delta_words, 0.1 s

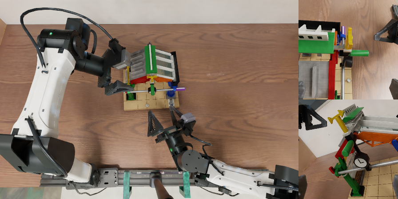R 45 582 160, -39 -3 92, 79 51 35, 92. L -62 513 260, 80 59 -1, 6 -10 -99, 92. Camera 784, 0 94 33, 100 0 0

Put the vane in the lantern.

R right 0 tipaway 0 open 1 L right 4 up 21 away 1 tipaway 2 tipright 3 open 1
